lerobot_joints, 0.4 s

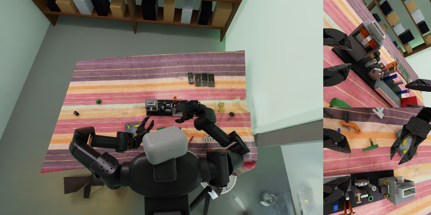R joints -13 -41 31 -132 18 58 77, 341 -104 147, 5 52 -85, 99 -11 -1, 54. L joints -64 55 -130 -121 39 0 58, 347 88 92, 79 -44 -43, -61 -67 -43, 32. Camera 66 0 1286, 30 0 -96, -5 -100 -2
{"right_j1.pos": -12.8, "right_j2.pos": -41.4, "right_j3.pos": 30.7, "right_j4.pos": -132.5, "right_j5.pos": 18.0, "right_j6.pos": 58.0, "right_j7.pos": 76.5, "right_grip.pos": 59, "left_j1.pos": -63.6, "left_j2.pos": 54.9, "left_j3.pos": -129.9, "left_j4.pos": -121.5, "left_j5.pos": 38.8, "left_j6.pos": -0.4, "left_j7.pos": 57.6, "left_grip.pos": 35}

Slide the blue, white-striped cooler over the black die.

{"right_j1.pos": -6.4, "right_j2.pos": -44.0, "right_j3.pos": 25.8, "right_j4.pos": -135.8, "right_j5.pos": 16.3, "right_j6.pos": 56.0, "right_j7.pos": 75.0, "right_grip.pos": 60, "left_j1.pos": -63.6, "left_j2.pos": 54.9, "left_j3.pos": -129.9, "left_j4.pos": -121.5, "left_j5.pos": 38.8, "left_j6.pos": -0.4, "left_j7.pos": 57.6, "left_grip.pos": 36}
